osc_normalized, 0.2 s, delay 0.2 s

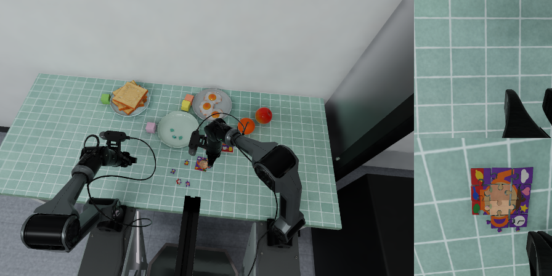R 261 -41 37, 0 0 -100, 99 -12 0, 0. L 194 300 81, 34 0 -94, -1 -100 0, 27. Camera -153 -37 979, 46 3 -89, 9 -100 2

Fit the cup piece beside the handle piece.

[0.002, 0.001, -0.001, 0.000, 0.000, 0.000, 1.00, 0.000, 0.000, 0.000, 0.000, 0.000, 0.000, 0.44]
